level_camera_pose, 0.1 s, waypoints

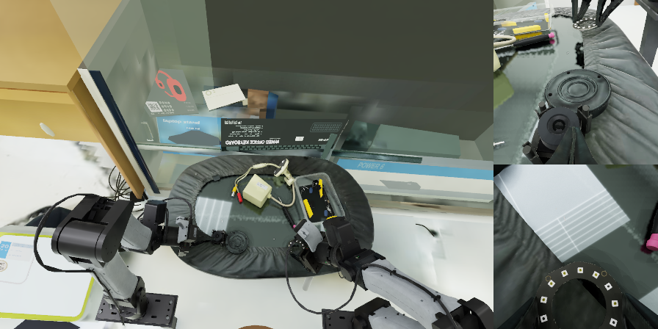R 174 855 270, -53 76 37, 64 8 77, 54. L -98 847 295, 97 25 2, 1 7 -100, 0. Camera 893, 1 83 56, 100 -2 0
R543714317447576537564508577054 L476712324597525502501507400000

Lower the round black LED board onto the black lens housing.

R542709322445570545564501577049 L473719324593537507508500400000
